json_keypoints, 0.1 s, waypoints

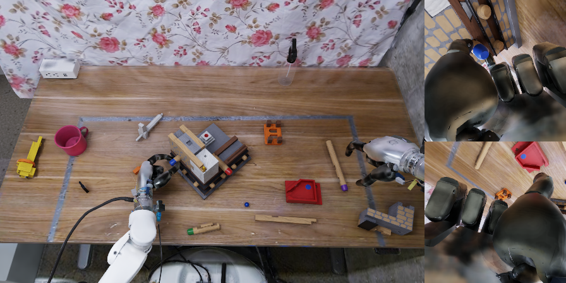R 468 -382 271, -3 26 -97, -99 -11 0, 70, tips -6 -132 242, -7 -217 242, 9 -150 145, 31 -152 139, 49 -153 126. L 569 122 84, 60 -75 -27, 63 66 -41, 23, tips -32 154 225, -31 187 222, -17 159 128, 3 163 122, 21 171 111. Camera 109 -12 1041, 49 1 -87, 2 -100 0
{"right": {"points": [470.8, -413.4, 386.6, 512.5, -377.5, 270.9, 423.0, -387.2, 270.6], "thumb": [-5.7, -131.9, 242.0], "index": [-6.7, -217.0, 242.0], "middle": [9.0, -149.6, 144.9], "ring": [30.6, -152.3, 138.6], "little": [49.4, -152.5, 125.9]}, "left": {"points": [496.3, 211.8, 116.6, 582.4, 135.9, 75.5, 555.1, 107.6, 93.4], "thumb": [-31.9, 154.4, 224.8], "index": [-30.7, 187.1, 222.2], "middle": [-17.0, 158.7, 127.9], "ring": [3.1, 162.6, 122.2], "little": [20.6, 170.9, 110.8]}}

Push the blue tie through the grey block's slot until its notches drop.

{"right": {"points": [470.4, -413.1, 387.0, 513.3, -377.8, 271.3, 422.6, -387.8, 270.5], "thumb": [-5.6, -132.4, 242.0], "index": [-6.4, -216.2, 242.0], "middle": [9.1, -149.6, 145.0]}, "left": {"points": [490.9, 218.1, 116.2, 578.2, 143.6, 74.2, 549.0, 113.0, 93.5], "thumb": [-31.7, 154.7, 224.7], "index": [-30.4, 186.1, 221.9]}}
